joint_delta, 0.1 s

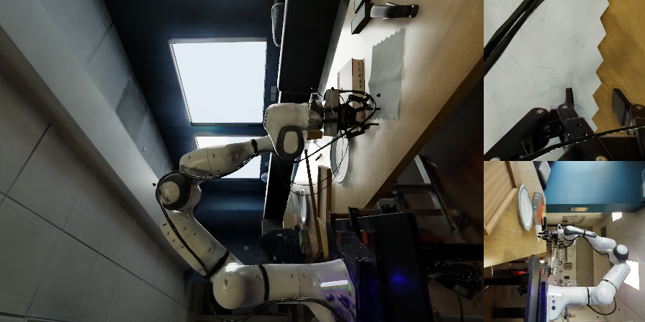R joints 0 42 -9 -126 23 166 -95, 506 -105 21, -1 0 -100, -91 41 0, 42. Camera 147 -866 408, 27 96 4, 1 4 -100

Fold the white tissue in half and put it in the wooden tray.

R494509504507501504496499
